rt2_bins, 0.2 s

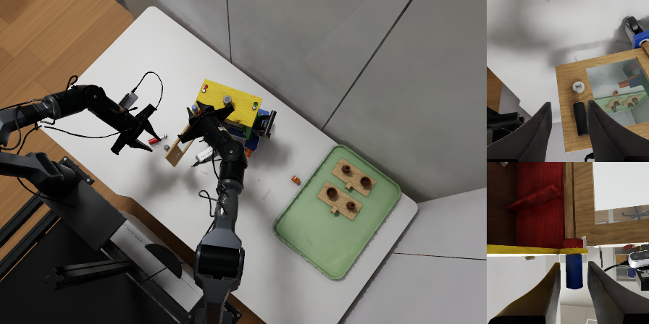R 395 95 228, 24 85 -47, -96 27 0, 27. L 252 142 176, 10 -60 -80, 99 -2 14, 35. Camera 204 -239 1191, 16 14 -98, 64 -77 0

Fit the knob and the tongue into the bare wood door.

0 128 127 129 128 128 128 182 125 138 121 146 114 108 164
